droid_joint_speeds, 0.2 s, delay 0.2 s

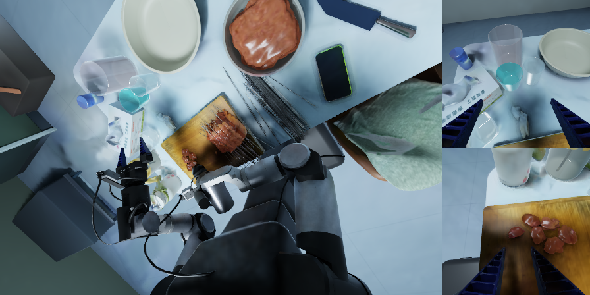R joints -33 -13 66 -108 -29 61 -96, 179 201 79, 4 71 -70, 100 -6 0, 40. L joints -9 9 8 -139 14 83 93, 443 230 240, 83 -10 -56, -13 -99 -2, 103. Camera 392 -399 787, -19 51 -84, -60 -74 -32

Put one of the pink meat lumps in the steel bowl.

[-0.16, 0.18, 0.23, 0.47, 0.17, -0.36, 0.37, 0.62, 0.00, 0.00, 0.00, 0.00, 0.00, 0.00, 0.00, 0.00]
